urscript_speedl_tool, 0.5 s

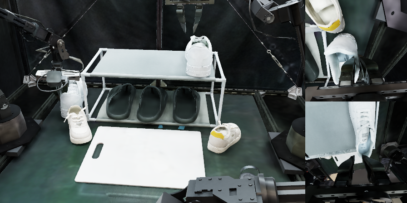R 122 248 946, 5 100 -1, 98 -5 -18, 24. L -346 525 988, -8 100 -1, -98 -8 -18, 6. Camera 582, 0 48 88, 100 -1 0

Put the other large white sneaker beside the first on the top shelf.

speedl(in_tool([0.000, 0.000, 0.000, 0.00, 0.00, 0.00]), a=5) # right
rq_move(154) # right
speedl(in_tool([-0.002, 0.003, -0.053, 0.00, 0.00, 0.01]), a=5) # left
rq_move(255) # left
